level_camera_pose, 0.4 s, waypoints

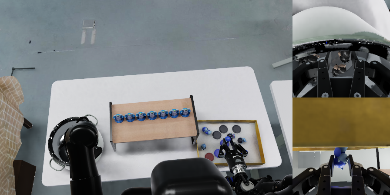R 371 1211 348, -5 42 90, -100 -4 -4, 31. L -353 1218 297, -28 96 -1, -63 -19 -75, 44. Camera 1278, -2 90 44, 100 2 0
R593803337495542590400496496031 L412805324472596499437481425044

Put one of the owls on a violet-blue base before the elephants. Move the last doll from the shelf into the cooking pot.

R593802338495542591400496496012 L413792325471596500436481425045
